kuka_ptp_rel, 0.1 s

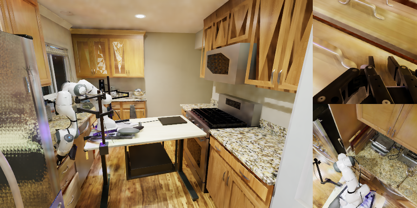R joints 56 50 -5 -121 -76 148 118, 356 311 -139, 45 -34 -83, -4 92 -39, 24. Camera -204 1583 663, -24 -94 -24, -97 25 0

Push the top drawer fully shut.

PTP_REL {A1 0.11, A2 0.21, A3 -0.25, A4 0.28, A5 -0.23, A6 0.03, A7 0.19}
GRIP(23.9)
